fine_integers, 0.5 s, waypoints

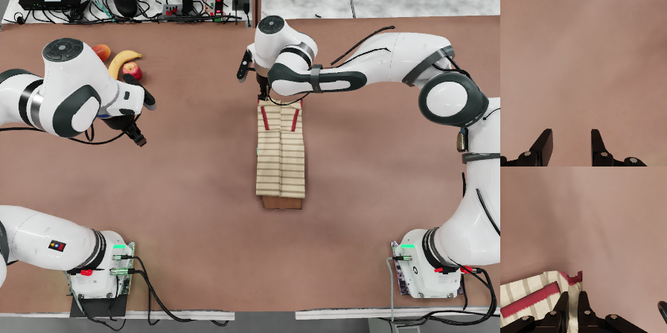R 554 -20 79, 5 2 -100, 96 -28 4, 12. L 295 361 259, 0 0 -100, -73 -68 0, 39. Camera -94 19 1036, 36 2 -93, 0 -100 -2
55420,-2033,7910,25031,18765,826,1163,29498,36140,25915,28752,-12579,11,3930

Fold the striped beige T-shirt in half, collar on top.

48419,-3023,18910,22823,20018,1650,14,29421,36171,25862,28739,-12448,21,3985
